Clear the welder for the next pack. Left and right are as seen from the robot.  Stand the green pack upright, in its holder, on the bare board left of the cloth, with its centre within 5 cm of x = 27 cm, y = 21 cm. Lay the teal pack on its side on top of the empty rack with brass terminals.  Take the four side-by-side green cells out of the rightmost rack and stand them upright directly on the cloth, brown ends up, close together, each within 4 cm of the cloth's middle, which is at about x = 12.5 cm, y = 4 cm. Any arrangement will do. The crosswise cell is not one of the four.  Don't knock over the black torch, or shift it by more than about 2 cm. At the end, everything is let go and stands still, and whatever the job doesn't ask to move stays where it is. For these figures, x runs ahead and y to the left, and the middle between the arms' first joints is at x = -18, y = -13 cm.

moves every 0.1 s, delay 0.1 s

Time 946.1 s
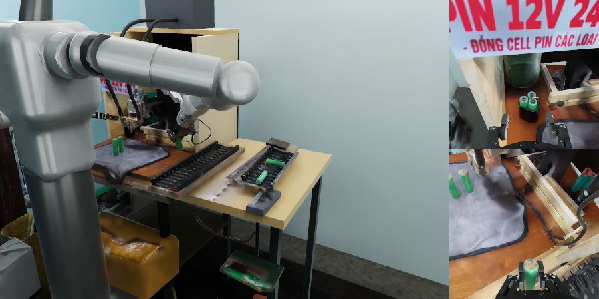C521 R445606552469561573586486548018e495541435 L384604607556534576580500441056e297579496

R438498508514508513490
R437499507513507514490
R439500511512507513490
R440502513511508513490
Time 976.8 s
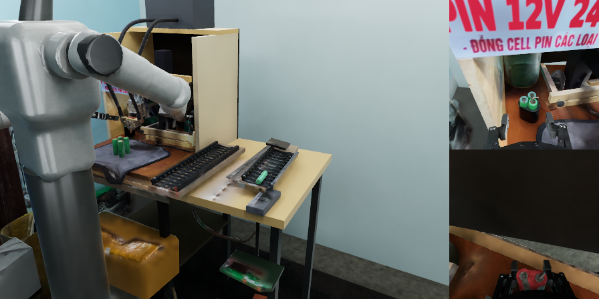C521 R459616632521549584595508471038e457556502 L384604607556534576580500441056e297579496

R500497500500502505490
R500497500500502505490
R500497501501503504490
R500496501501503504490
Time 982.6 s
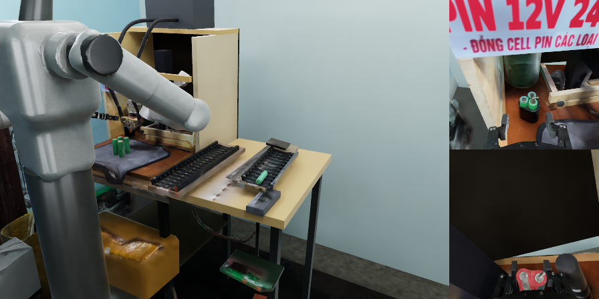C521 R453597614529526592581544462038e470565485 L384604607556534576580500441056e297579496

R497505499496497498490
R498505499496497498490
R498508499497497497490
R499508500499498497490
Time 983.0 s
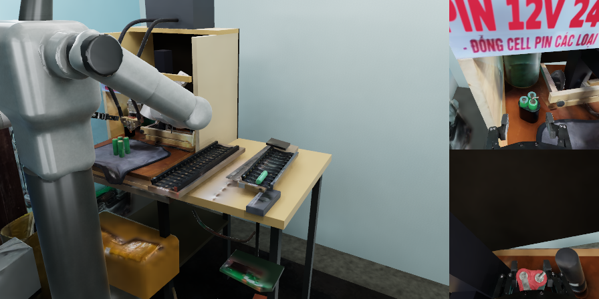C521 R452600613526531591584539463038e471564485 L384604607556534576580500441056e297579496

R500510500502499497490
R500509501504500496490
R498509499505501497490
R496507499507501497490
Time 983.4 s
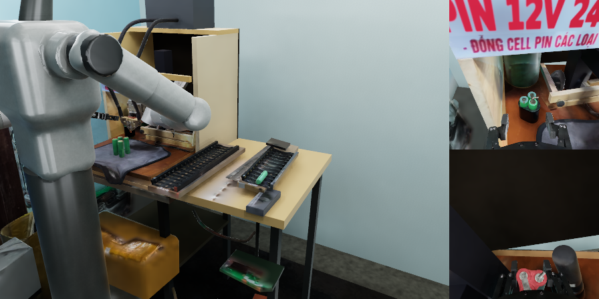C521 R453602613528524593586536464038e470566485 L384604607556534576580500441056e297579496

R496505498508502498490
R496505497507503499490
R496501496507503499490
R496499494507503499490e489513495
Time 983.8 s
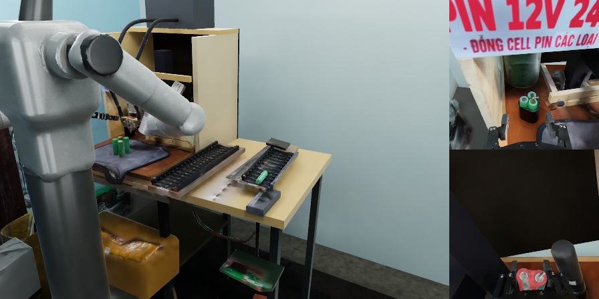C521 R452603612532513594586538465038e466569484 L384604607556534576580500441056e297579496

R496497491506503499490e492512493
R497498489505503500490
R496496486504502499490
R496497484502502498490
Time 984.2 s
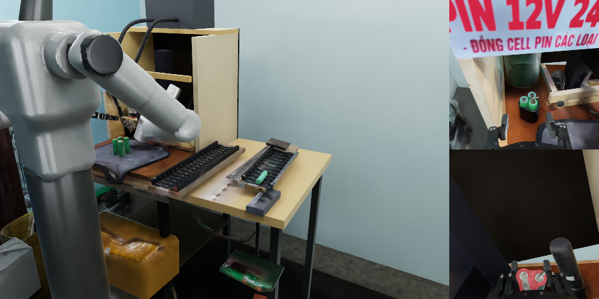C521 R450600608536504593586538465038e465573481 L384604607556534576580500441056e297579496

R496498481501501498490
R495498479500501497490
R495499474499500496490
R493499472497499496490
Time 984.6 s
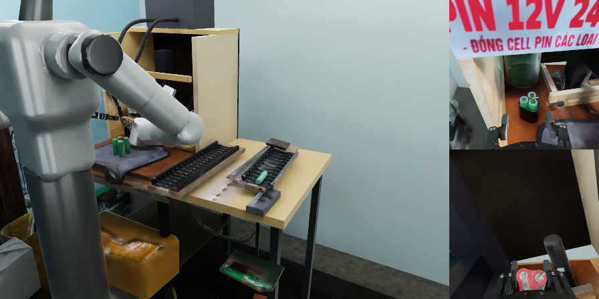C521 R449599600537502593587535464038e467573477 L384604607556534576580500441056e297579496

R494500470496499496490e510505477
R494499470496499496490e509506475
R496502475496499497490
R497501481497499497490
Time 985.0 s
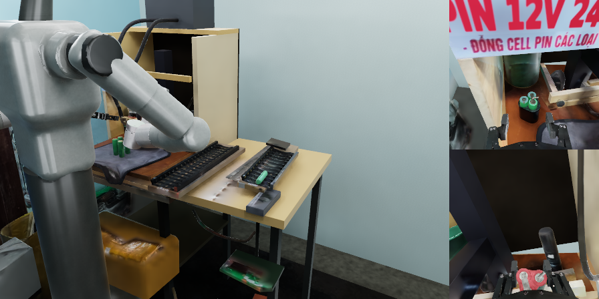C521 R446599588536505593589527464038e471574470 L384604607556534576580500441056e297579496

R498501490
R499501496e500503494
hold
hold
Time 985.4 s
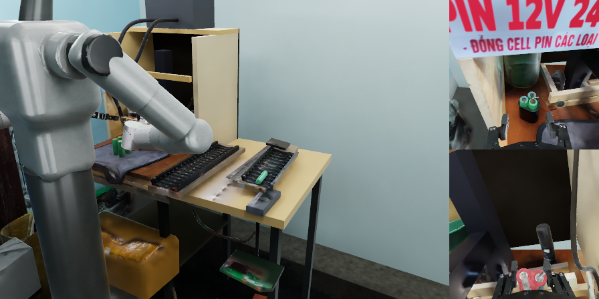C521 R446599586536506593590525464038e472574468 L384604607556534576580500441056e297579496

hold
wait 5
R498499490499500499490
R496498480497499498490
R494499464494496494490
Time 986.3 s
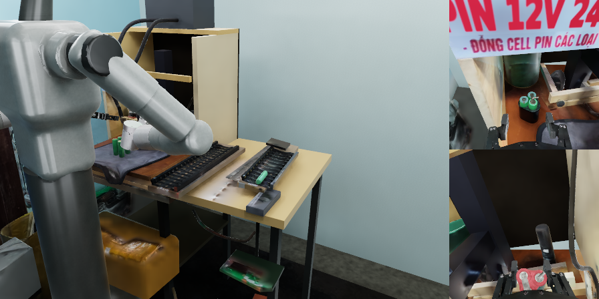C521 R445598583535506593590523464038e474574463 L384604607556534576580500441056e297579496

R493498453492494490490e515497458
R497500454491490485490e519491452
R500504458491487483490
R507506466492483478490
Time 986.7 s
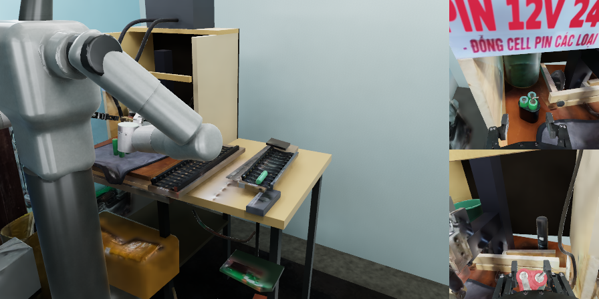C521 R442598566523511597597501476038e481569450 L384604607556534576580500441056e297579496

R510504474492479474490
R516504481492477471490
R518503485493477471490e520457470
R522503488493477471490e514460473
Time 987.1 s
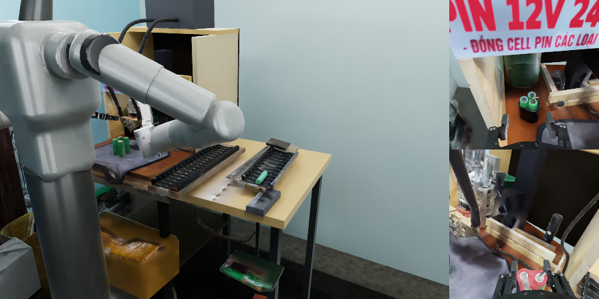C521 R443600557494519598592463513038e491553438 L384604607556534576580500441056e297579496

R522503489493477471490
R524501491493477471490
R523500492492477471490
R523498493493478471490
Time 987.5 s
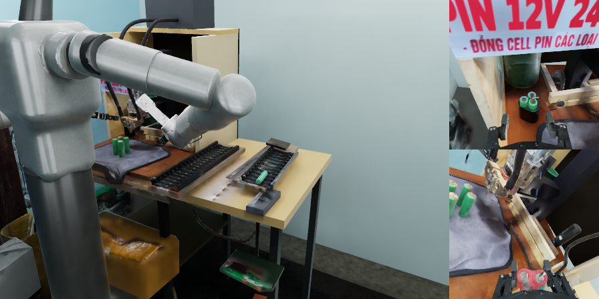C521 R448603552470538587559436548038e495540431 L384604607556534576580500441056e297579496

R522497493493478472490
R521497492492478473490e503482499
R521495493492479473490e502486502
R520497493492479473490
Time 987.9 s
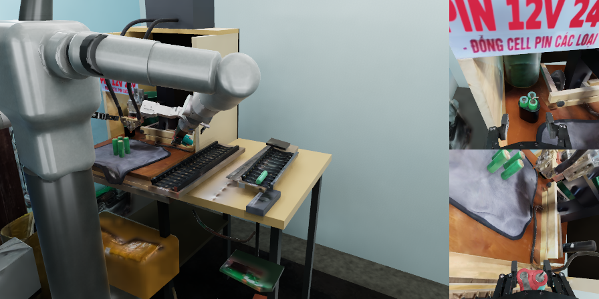C521 R456605546464566566506430572038e497530432 L384604607556534576580500441056e297579496

R518500492492478473490
R517500492492477473490
R516501491491477472490
R517504491490477472490
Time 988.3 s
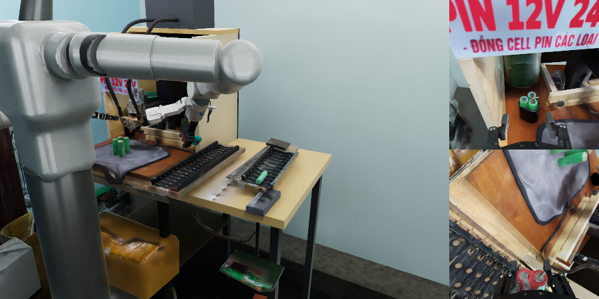C521 R462606541474584548462446575038e498525437 L384604607556534576580500441056e297579496

R516506490490477472490
R515507490490478474490e501496525
R513507489490479475490e500499524
R509508492492482480490
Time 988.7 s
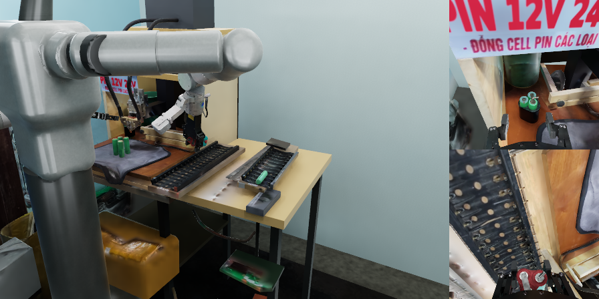C521 R470610536498596529425480563038e499522446 L384604607556534576580500441056e297579496

R506508492493485484490
R505507495495490489490
R503507496496493492490
R501504498498496496490
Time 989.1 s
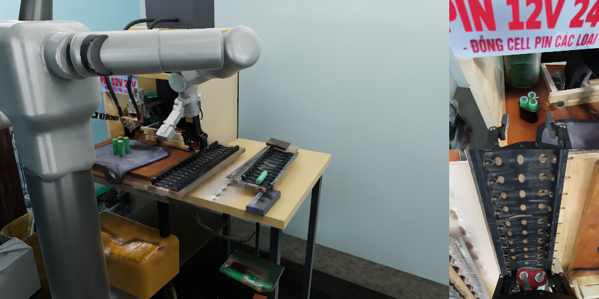C521 R472613533511597522414499551038e498521452 L384604607556534576580500441056e297579496

hold
hold
hold
R499510500
R499520500
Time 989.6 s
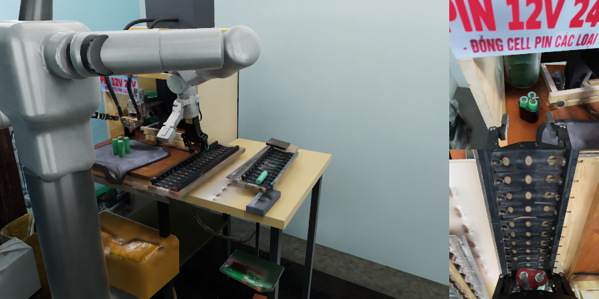C521 R472614534512597522413500549038e498522454 L384604607556534576580500441056e297579496

R499522498
R499518498
R499514499
R499513499
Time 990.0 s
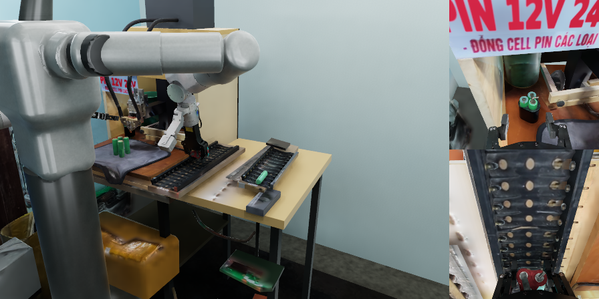C521 R472621533512597522413500549038e498524455 L384604607556534576580500441056e297579496

R499508500
R499504499
hold
hold
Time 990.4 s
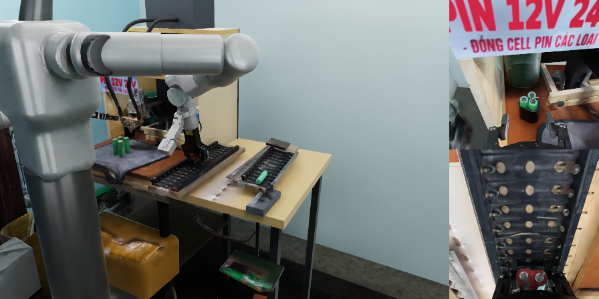C521 R472622533512597522413500549038e498525456 L384604607556534576580500441056e297579496

R500501500500500500514
R500500500500500500507
R500500500500500500506
hold
hold
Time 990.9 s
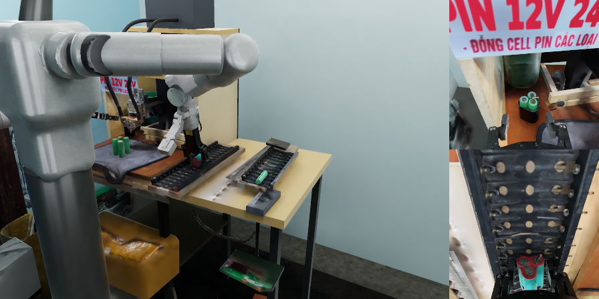C521 R472622533512597522413500549045e498525455 L384604607556534576580500441056e297579496

hold
R500493499
R500486499
R501472501
R502462503
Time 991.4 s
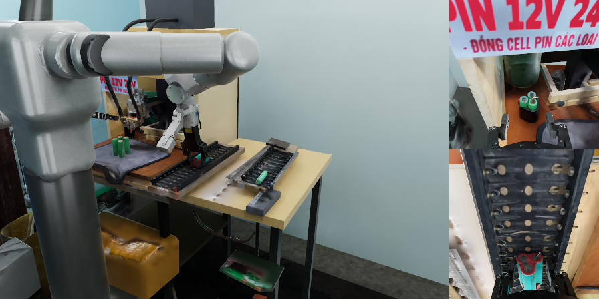C521 R471618532511597521413500549045e498523454 L384604607556534576580500441056e297579496

R504457506
R505458507
R505467507
R505475506
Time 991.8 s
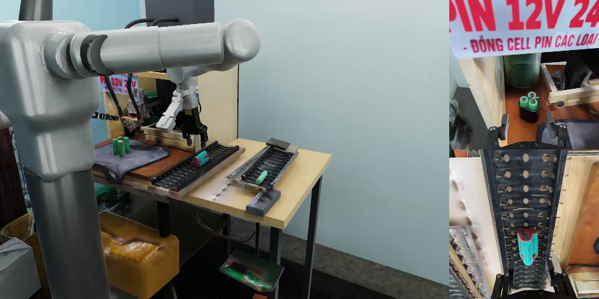C521 R472603534512597521413500549045e498517453 L384604607556534576580500441056e297579496

R503487503
R502494502
R501498500
hold
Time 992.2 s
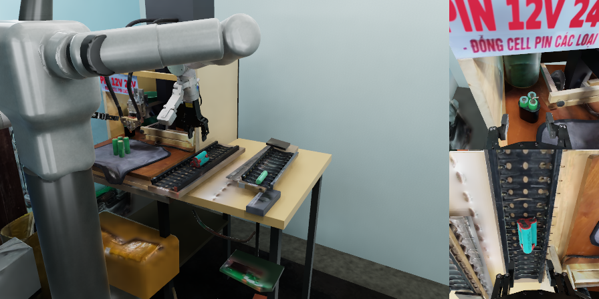C521 R473600535512597522413500549045e498515452 L384604607556534576580500441056e297579496

hold
hold
hold
hold
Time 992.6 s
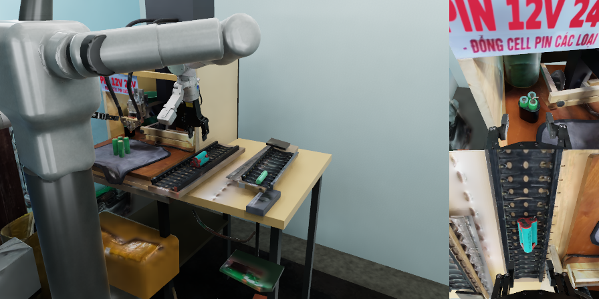C521 R473600535512597522413500549045e498515452 L384604607556534576580500441056e297579496

hold
hold
hold
hold
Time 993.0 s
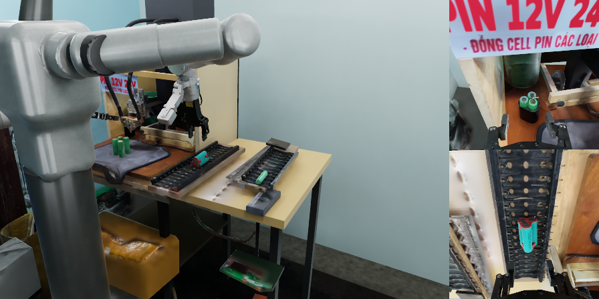C521 R473600535512597522413500549045e498515452 L384604607556534576580500441056e297579496

hold
hold
hold
hold
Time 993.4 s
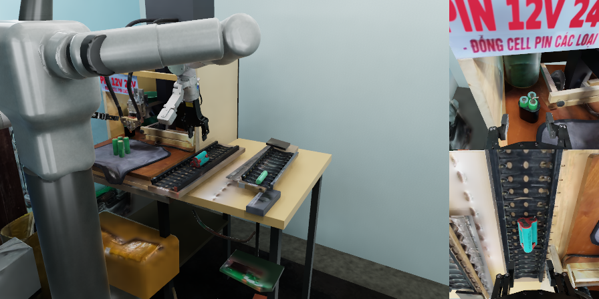C521 R473600535512597522413500549045e498515452 L384604607556534576580500441056e297579496

done
